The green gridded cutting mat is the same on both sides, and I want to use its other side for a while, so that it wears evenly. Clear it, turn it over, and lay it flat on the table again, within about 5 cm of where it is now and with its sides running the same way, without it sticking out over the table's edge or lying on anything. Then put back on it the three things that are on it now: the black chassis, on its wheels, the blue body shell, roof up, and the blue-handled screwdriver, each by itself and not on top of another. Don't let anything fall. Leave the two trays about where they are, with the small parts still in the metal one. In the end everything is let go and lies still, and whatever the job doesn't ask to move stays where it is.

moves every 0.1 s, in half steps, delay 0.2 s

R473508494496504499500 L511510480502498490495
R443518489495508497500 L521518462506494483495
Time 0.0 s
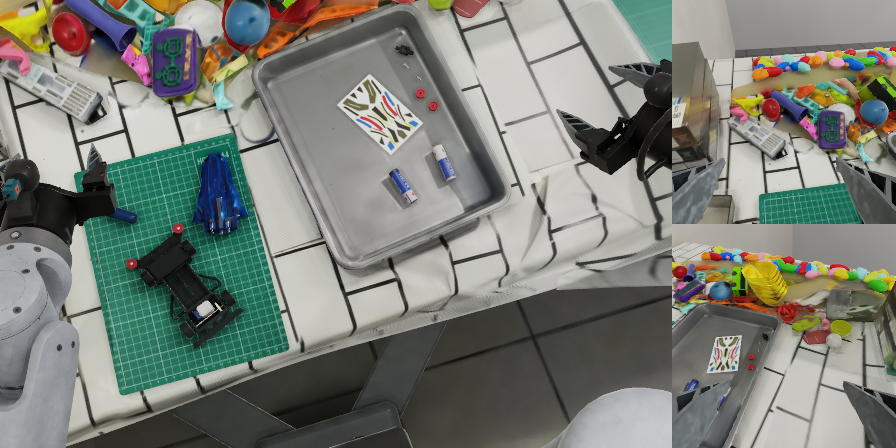C577 R569726340448558563577501563078e620647238 L424726323490557581599499513079e418709194

R420522482492506498500 L527526451505492479500
R448514486494502501500 L518518467501496486500e497482460
R450512487496502501500 L518518467503496486495e493478459
R441520487495508497500 L519520459505494485495
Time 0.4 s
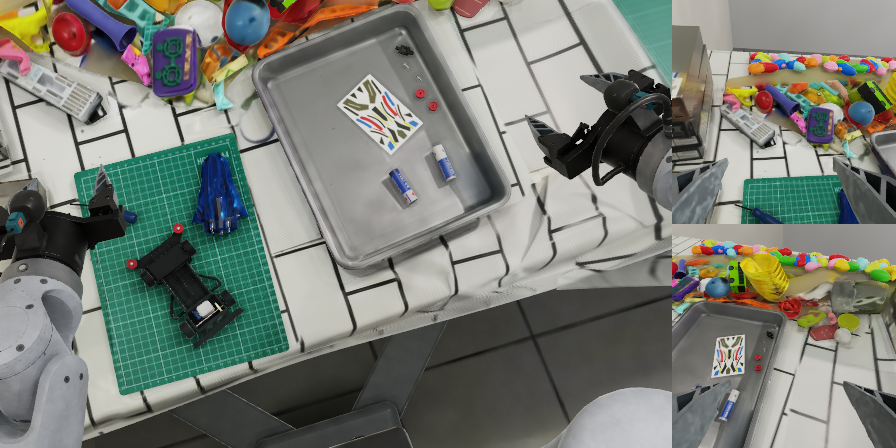C577 R560729339453561564581502559078e620647240 L427729317493555583598487517074e421708187

R418522480492506498500 L526530448502494480500
R446512486494502501500 L515518469501496488500
R446512486494502501500 L516518467501496488495
R440518486495508497500 L521518460506494481495
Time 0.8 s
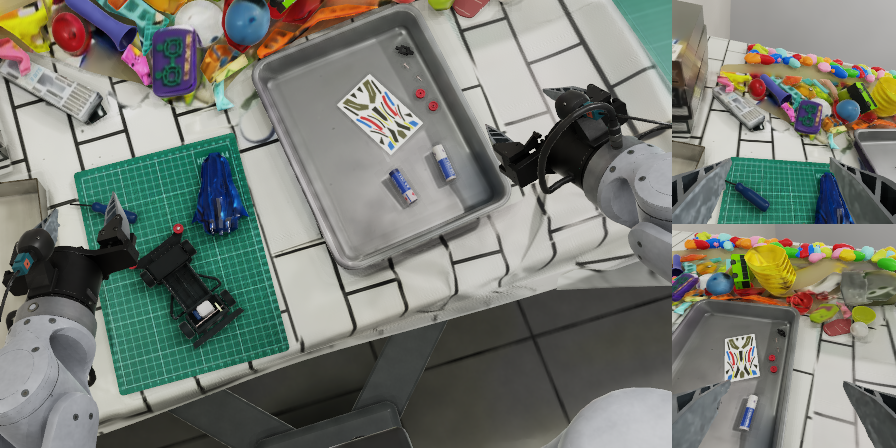C577 R548733336457564563584503554078e620649248 L432733309496553584595475520070e424704176

R417520479492504498500 L526528448505492479500
R444512485 L516520467501494488500
R445512488496502501500 L516518467501496488495
R439518488494508499500 L521518462506494483495
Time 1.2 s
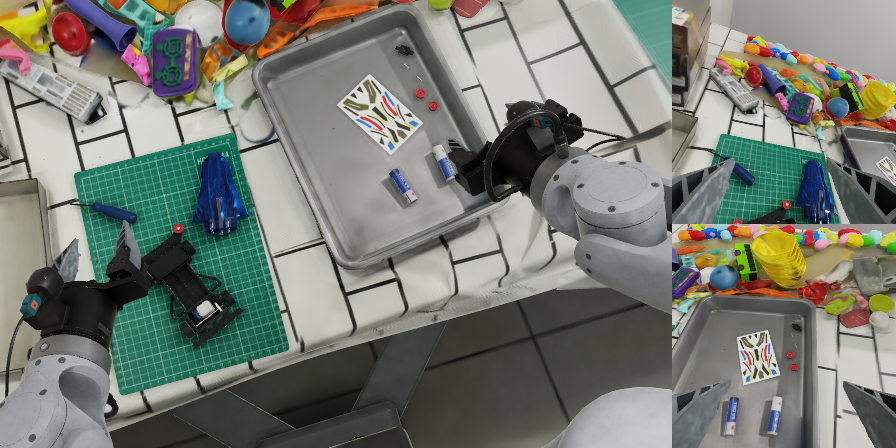C577 R538736334462568563587503549078e617652258 L436736301499551586590463523065e429699167

R417520479492504498500 L526528448505492479500
R444512485 L516520467501496488500
R442512483494500499500 L514522466501496488495
R440520484492508498500 L519520459504494482495
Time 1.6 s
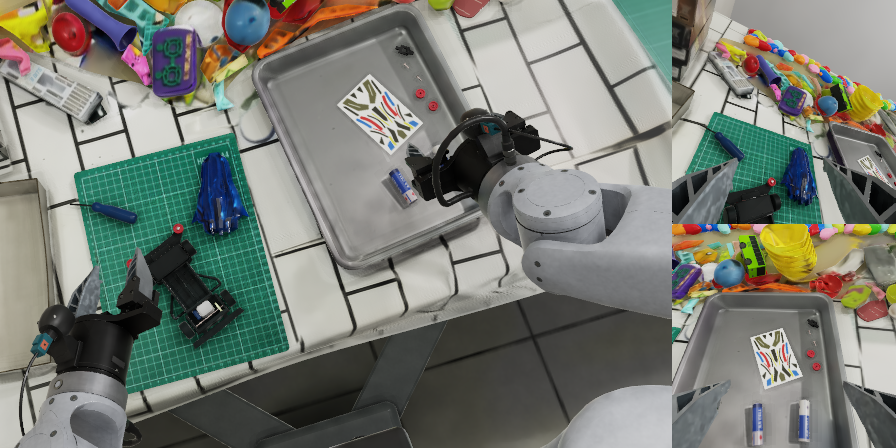C577 R527739332467571562590503544078e612655271 L440739294501547588584452524061e433694160

R418520482494506499500 L524534446503492478500
R445514488 L514522466501494486500
R442514485496500501500 L514524466499494487495
R440520486492508498500 L521520460504494482494
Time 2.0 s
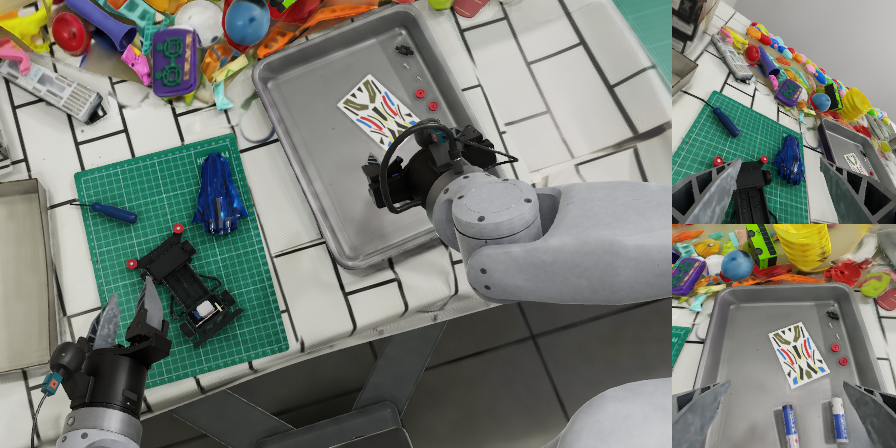C577 R516743330472574561592503538078e603660284 L444743287503543590577442526056e438689154

R422520482492506498500 L526530446503492478500
R445510488 L516522467501494486500
R447512488496502499500 L516522467501496486495
R441520487495508497500 L521520460506494483495
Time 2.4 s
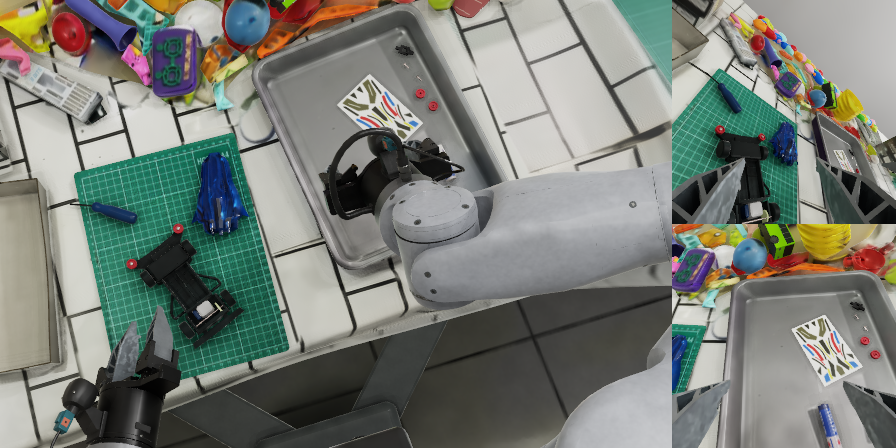C577 R506746328476577560594504533078e591665294 L448746280504540592568432527050e442685150

R420520482492506498500 L526532448502492480500
R446514486 L516522467499496485500
R447512488496504499500 L516520467501496486495
R441520487495510497500 L521520460506494483495
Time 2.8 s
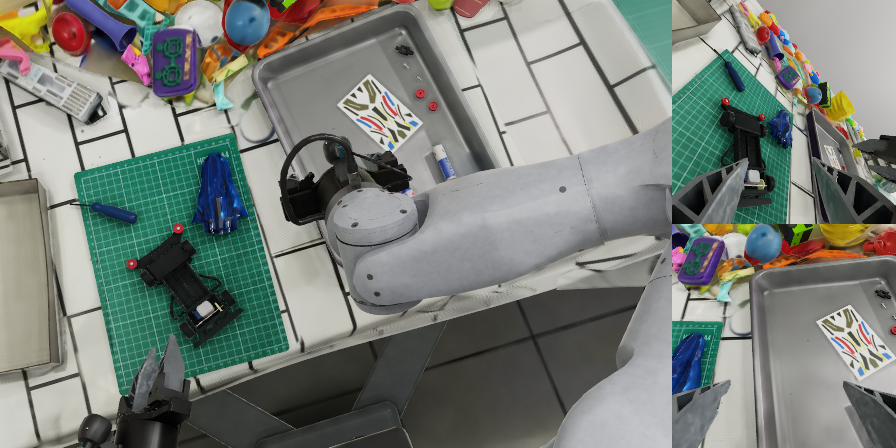C577 R495750326481580557596503528078e579670300 L452749272505536593559423526046e446681148

R420520482494506499500 L526530448502492480500
R448512486 L516520467501494488500
R450512487496504501500 L516520467501496486495
R441520487492510498500e421508513 L521520460504494480495
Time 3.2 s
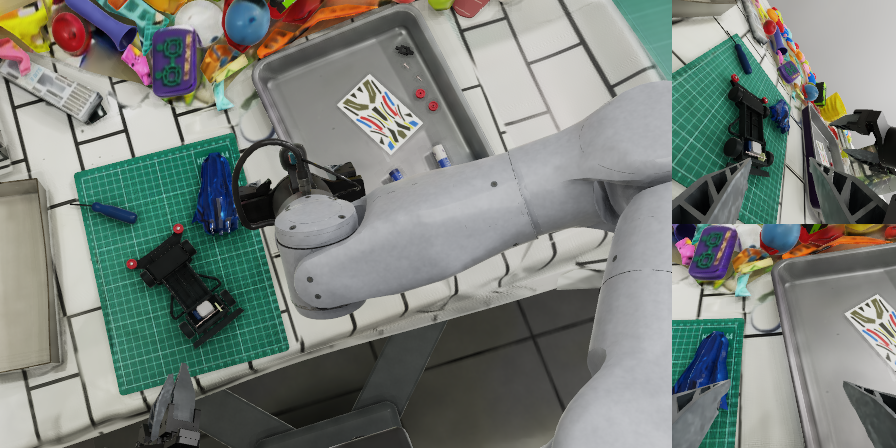C577 R484753324486582556597502523078e565675304 L456753265505532595549417525041e449679146

R430520482492508498500e411504513 L523528452502492482500
R448506493 L518520467501494488500
R459506493498502500500 L514516474502496490495
R463510492497506497500 L512512476503496488495
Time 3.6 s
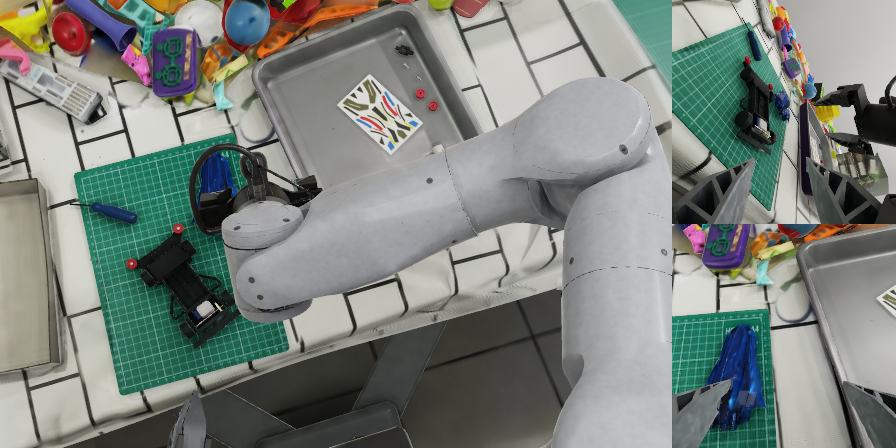C577 R474757321490584553599501517078e553677305 L460756258505528596538411524037e452678146

R463510490e451494501 L512516476500496490500
R469508491498502500500e458486503 L511512480502498492500
R476502499500502500500 L508510483501498494500
R478502499 L507508489501498496500
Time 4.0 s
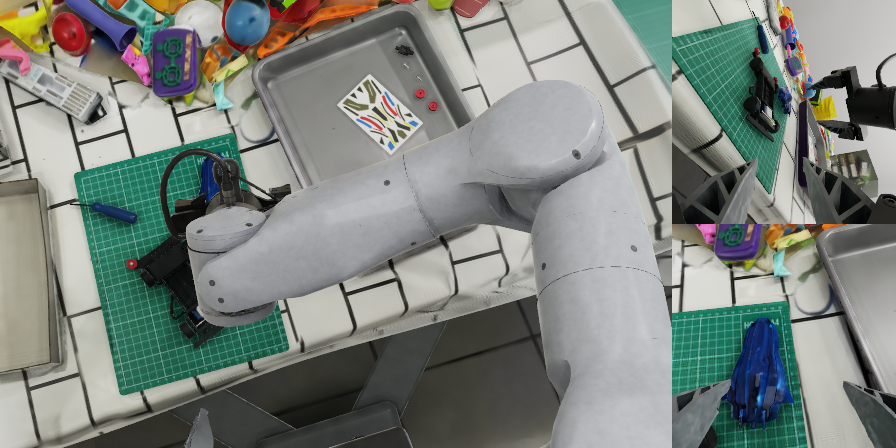C577 R468759320493586551599500513078e545677305 L462758254505525597531408523032e454678146

R482502496498502500500 L506506491501498496500
R487504495e477484503 L504506493501498496500
R486504497e476478505 L504504493
R487498503502500500500 L503504495501498496500e492502500
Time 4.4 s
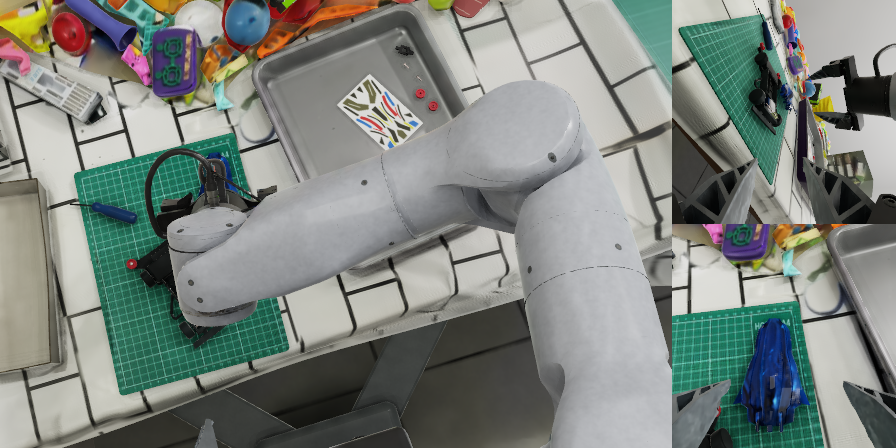C577 R465760319494587549599500511078e540676305 L463759251505525597528407522032e454678146

R488498499 L504504493e491502502
R490502498498502500500 L505504495
R494502499e485488501 L502502498
Re491486504
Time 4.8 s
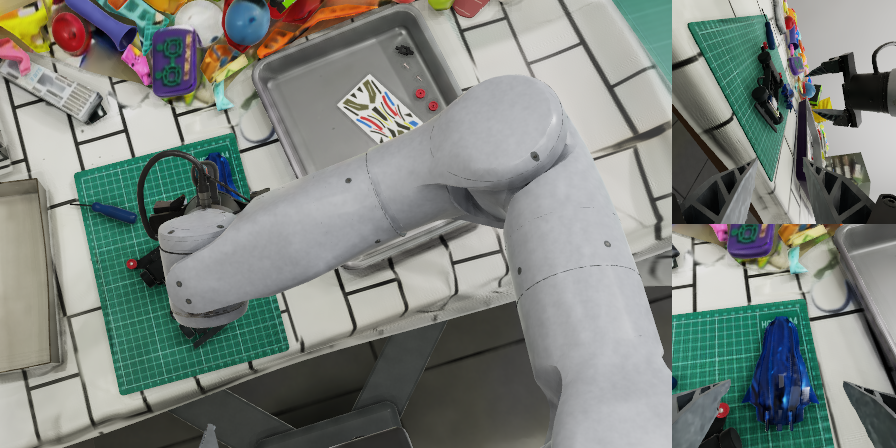C577 R463760319494587550599500511078e537674305 L464760250504524597526406522032e454679146

R497496503
hold
hold
hold
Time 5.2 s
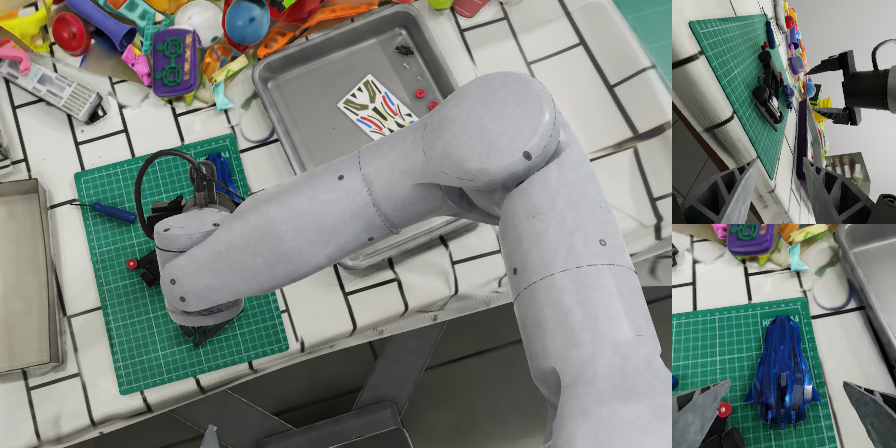C577 R463760319495587549599500511078e536674305 L464760250504524597526406522032e454679146

R498522510
R496544520500498500500
R497556522
R495556521500498498500
R497548514
R501538506
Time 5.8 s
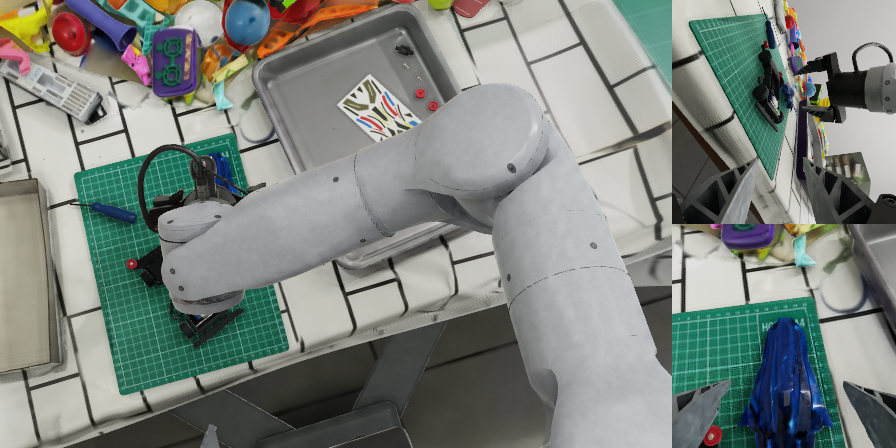C577 R462770324494587550599500512078e534677304 L464760250504524597526406522032e454679146

R500520500500498500460
R500508498500498500460
R500502498500500500460
R500502498500500500460
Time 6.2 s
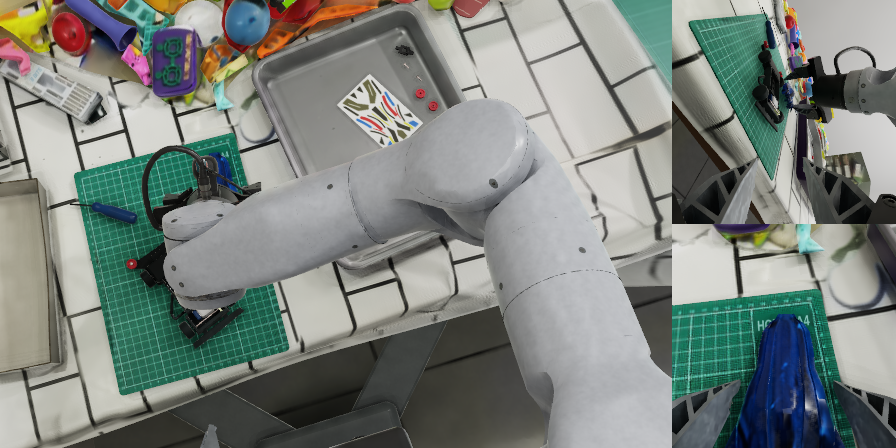C577 R462774325494586550599500512058e533680302 L464760250504524597526406522032e454679146

R500502498500500500460
R500502498500500500460
R500474498
R500448498
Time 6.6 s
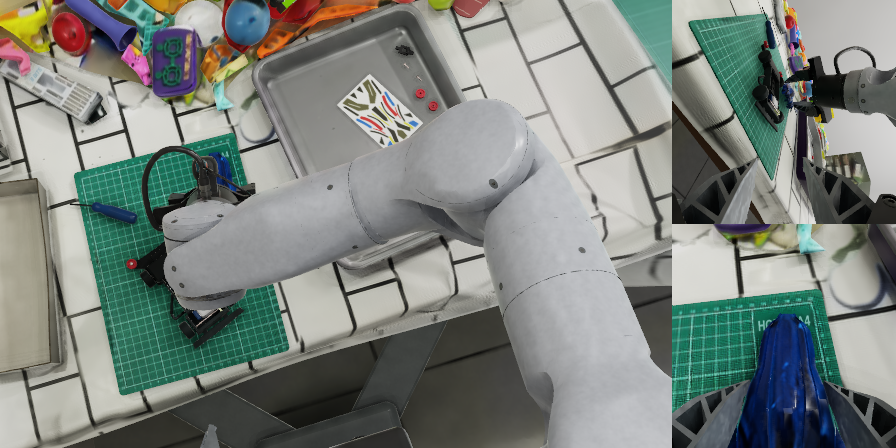C577 R461774325494586550599500512051e534679303 L464760250504524597526406522032e454679146

R524430514
R552428526
R542456524
R516484512
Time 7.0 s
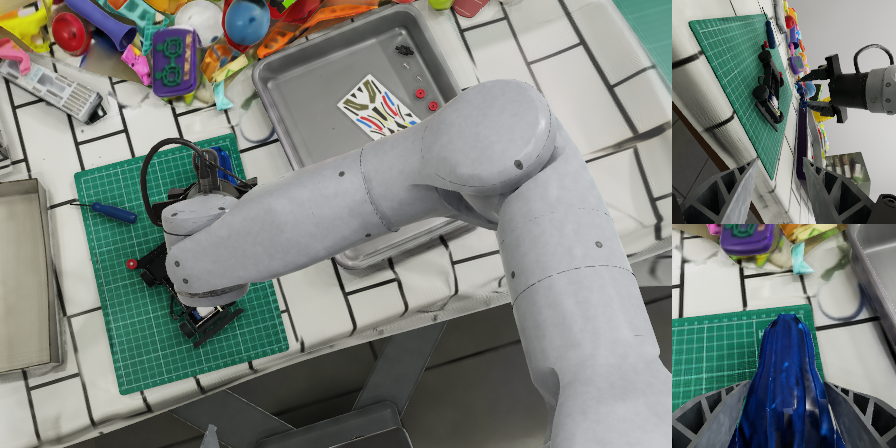C577 R466763326493587550599500513051e538674305 L464760250504524597526406522032e454679146

hold
hold
hold
hold
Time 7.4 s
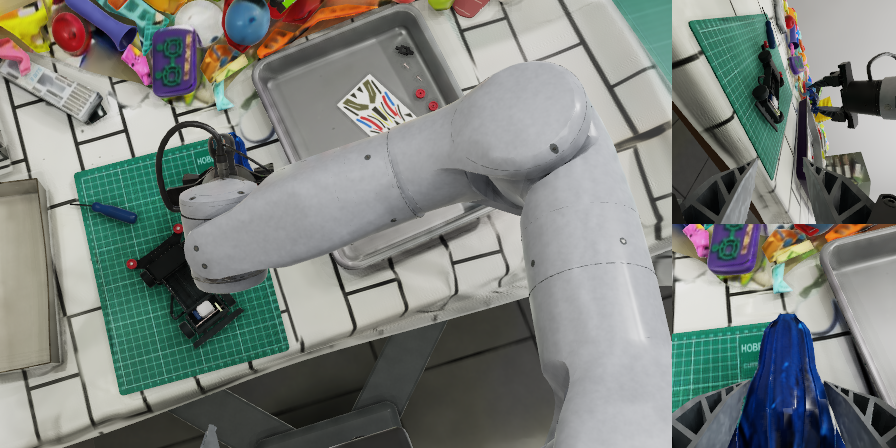C577 R468761327494586550599500512051e544671307 L464760250504524597526406522032e454679146

R528500512
R556500523498498500490
R573500533
R575498533
R573498531502500498490
R573500531
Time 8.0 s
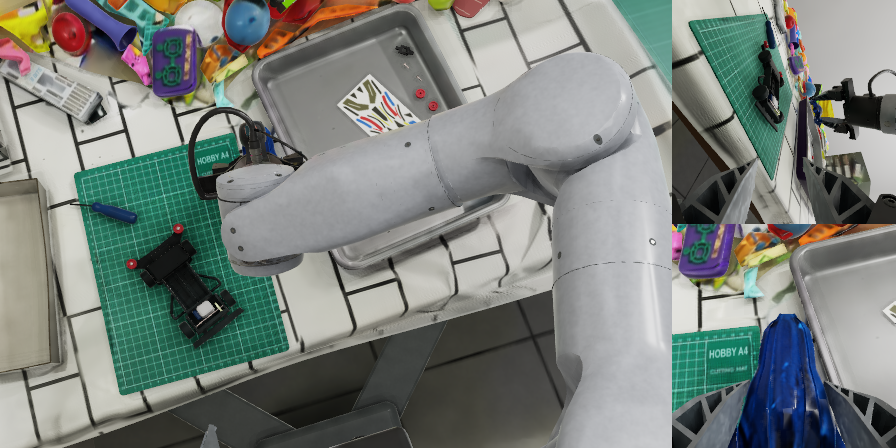C577 R480761332493587549599501514051e553668308 L464760250504524597526406522032e454679146

R571500530500498500490
R573500531
R575500531
R573500529
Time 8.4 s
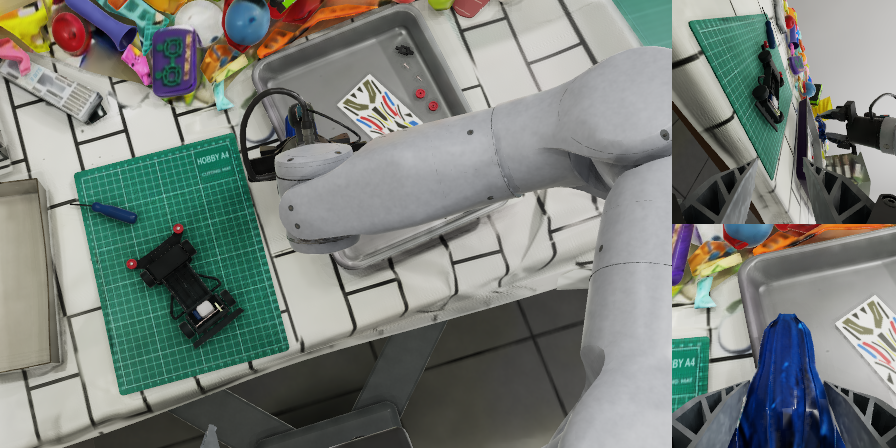C577 R494761338492587549599500516051e566665306 L464760250504524597526406522032e454679146

R573498529
R573498531500500500490
R573498531
R575498531500500498490
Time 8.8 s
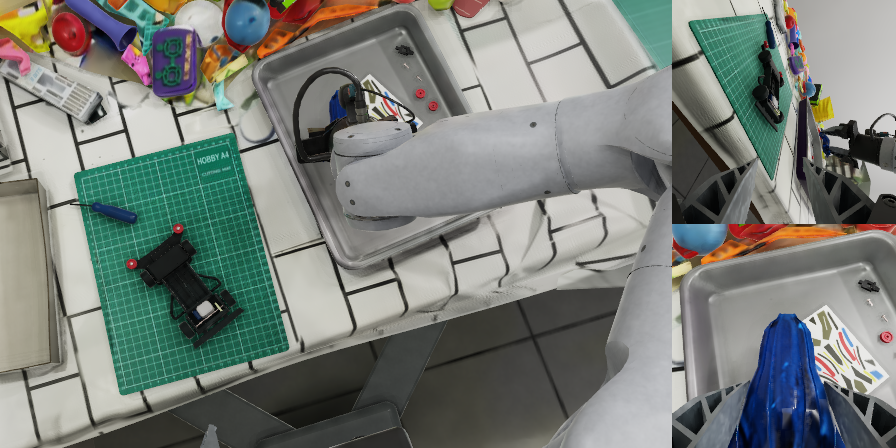C577 R507761343491587549599501516051e577661303 L464760250504524597526406522032e454679146

R573500529
R573500531
R575500531502500500490
R575498531
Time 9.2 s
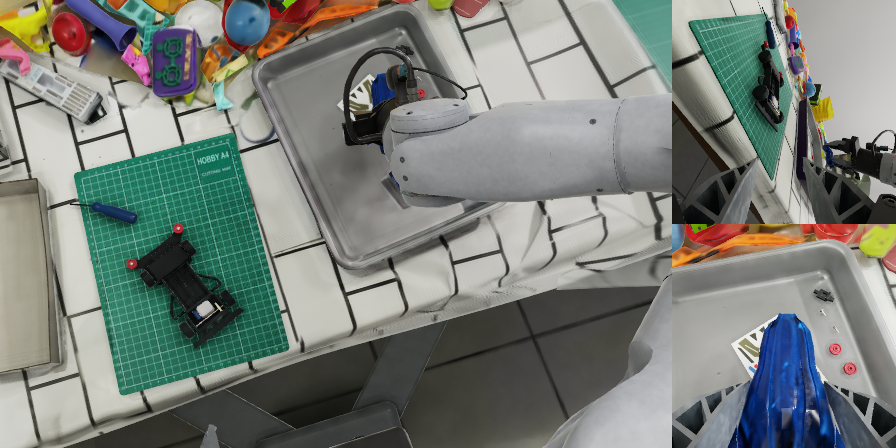C577 R521761348491587549598500518051e587658298 L464760250504524597526406522032e454679146

R577500532
R575498533
R577498532500500498490
R577500532
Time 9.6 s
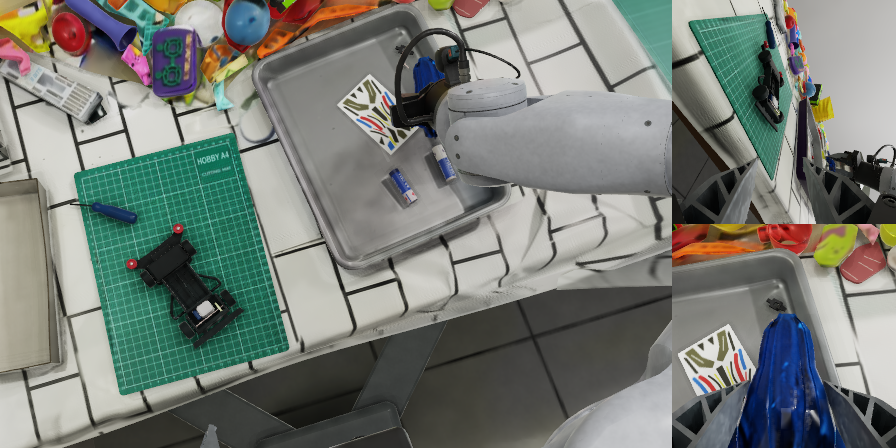C577 R533761353490587549598501519051e594656294 L464760250504524597526406522032e454679146

R577500532
R575498529
R573504529500500500490
R573512531
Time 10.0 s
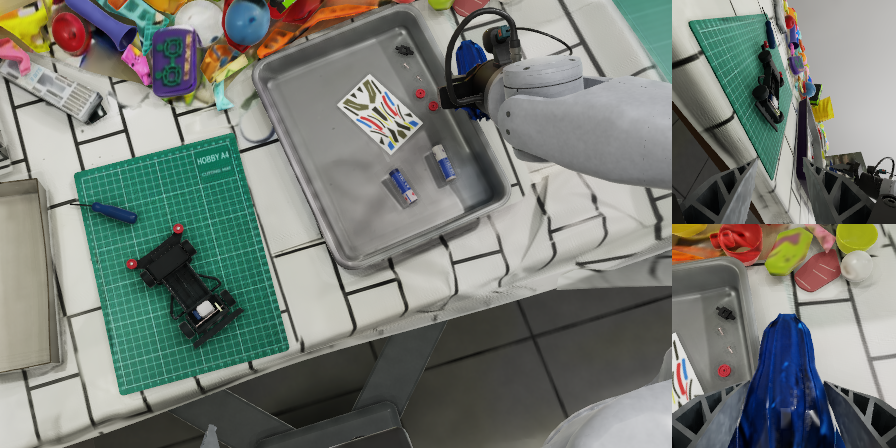C577 R549761360490587549598500520051e600655289 L464760250504524597526406522032e454679146

R560512524
R536536512
R518562504
R511570498
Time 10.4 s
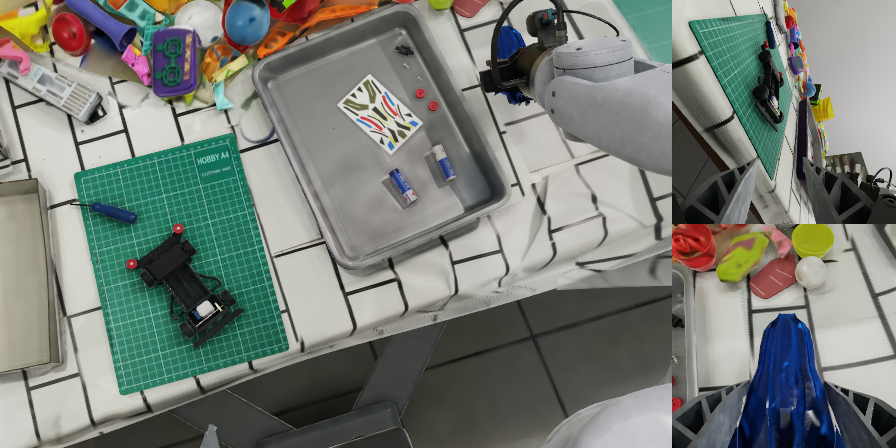C577 R560764365489586549598501519051e601656287 L464760250504524597526406522032e454679146

R505552497
R503534497
R500518498500498498517
R500508498500498498517
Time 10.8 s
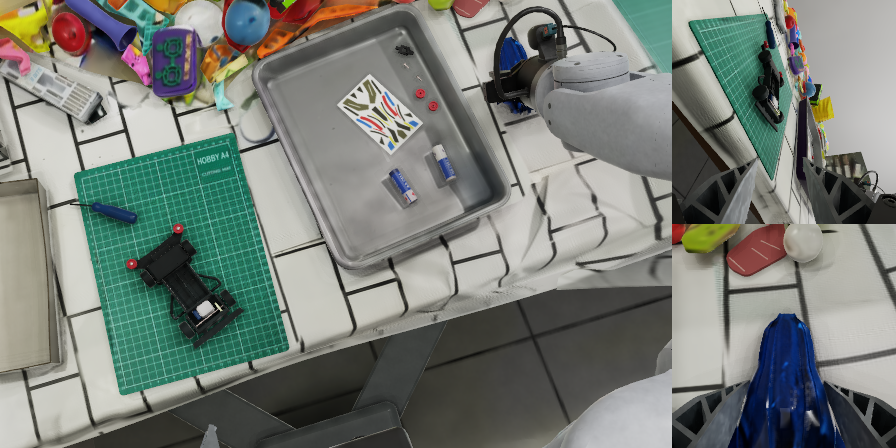C577 R561773365490587549598501519051e598659290 L464760250504524597526406522032e454679146

R498504500500500500514
hold
hold
hold
